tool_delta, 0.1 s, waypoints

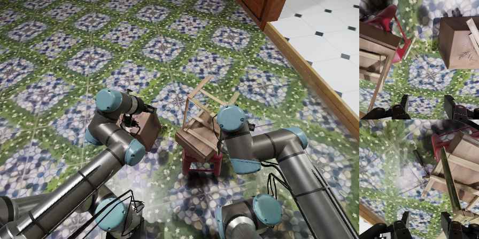R 225 685 439, 31 83 46, -92 14 37, 53. L -166 705 554, 24 81 53, -93 4 37, 58. Camera 1312, -2 82 57, 100 2 0

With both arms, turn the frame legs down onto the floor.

R514513497507499506499 L494478520503498503501
